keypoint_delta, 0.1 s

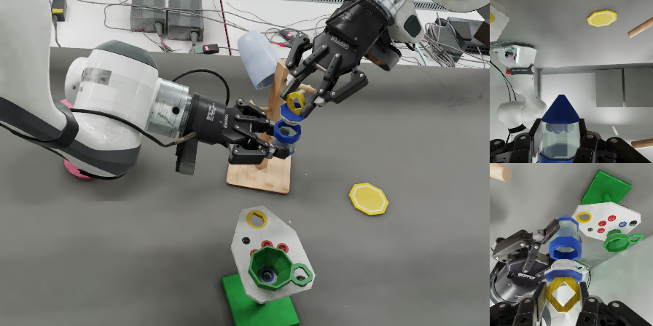R 142 404 485, -51 71 -49, 68 -2 -73, 38. L 137 496 482, 98 21 -4, 4 1 100, 41. Camera 787, 11 75 65, 99 -14 0

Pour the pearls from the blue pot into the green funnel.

R500490503527500472475502527 L501501505499500460503500540
